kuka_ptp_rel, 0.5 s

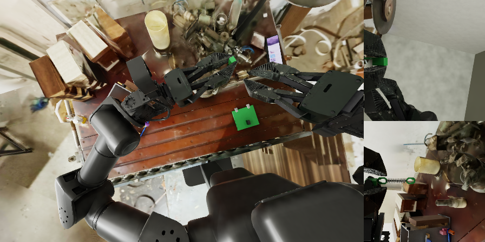R joints -78 -59 35 -142 28 -51 70, 356 -53 401, 66 52 -54, -65 75 -7, 20. L joints -42 63 -34 -129 91 19 -21, 398 -13 412, 20 -98 9, -96 -18 22, 13. Camera 288 136 700, 1 1 -100, -25 -97 -1

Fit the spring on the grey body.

R: PTP_REL {A1 -0.05, A2 -0.28, A3 -0.15, A4 -0.02, A5 -0.06, A6 -0.06, A7 -0.21}
R: GRIP(20.8)
L: PTP_REL {A1 -2.57, A2 1.08, A3 0.38, A4 1.36, A5 -0.23, A6 3.37, A7 -3.06}
L: GRIP(0.0)
